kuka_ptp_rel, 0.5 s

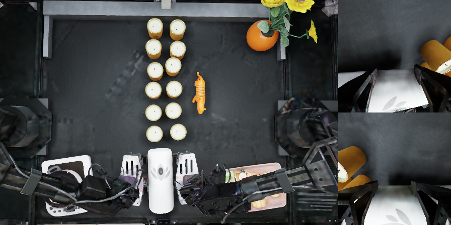R joints 25 21 11 -26 54 -142, -119 -33 51, 26 25 -93, -96 -4 -28, 54. L joints -28 18 16 27 53 140, -124 61 60, 28 -27 -92, 96 1 29, 54. Camera -9 6 856, 7 -3 -100, 0 -100 3

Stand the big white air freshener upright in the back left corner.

R: PTP_REL {A1 3.37, A2 1.52, A3 -2.74, A4 -15.83, A5 15.41, A6 2.24}
R: GRIP(55.1)
L: PTP_REL {A1 -2.89, A2 1.41, A3 -3.07, A4 14.18, A5 16.38, A6 -1.39}
L: GRIP(55.2)
